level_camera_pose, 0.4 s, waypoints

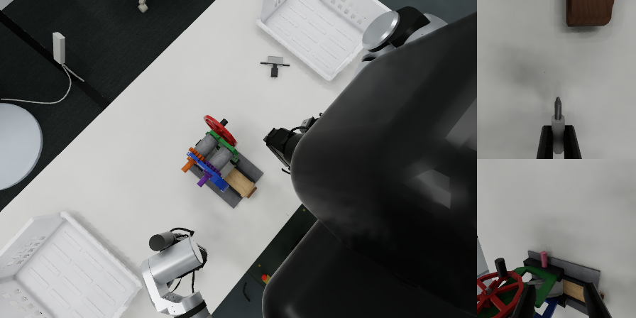R 103 791 191, -39 87 32, 66 50 -56, 53. L -146 882 -106, 1 100 0, -86 1 51, 11. Camera 932, 0 98 19, 100 0 0
R526698298461587532566550444053 L463720224501600500414501551011

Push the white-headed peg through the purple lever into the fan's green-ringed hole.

R526698298461587532566550444052 L463712224500600500414500551000
